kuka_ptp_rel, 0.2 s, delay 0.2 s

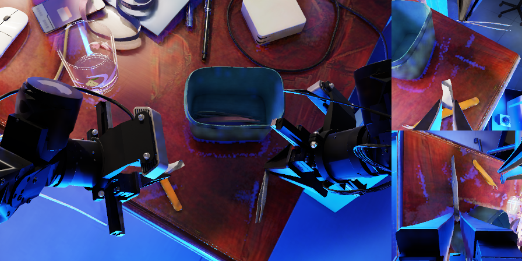R joints 11 103 69 -39 -35 37, 349 -129 66, 10 61 -79, 32 73 60, 7. L joints -24 109 60 -4 42 42, 348 19 54, 13 -80 -59, -99 -17 1, 12. Camera 159 -5 689, 36 -3 -93, 1 -100 4

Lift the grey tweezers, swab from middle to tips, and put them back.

R: PTP_REL {A1 5.10, A2 5.11, A3 5.77, A4 -7.81, A5 8.98, A6 12.13}
R: GRIP(1.9)
L: PTP_REL {A1 1.79, A2 0.19, A3 0.51, A4 -1.42, A5 0.52, A6 1.13}
L: GRIP(7.4)
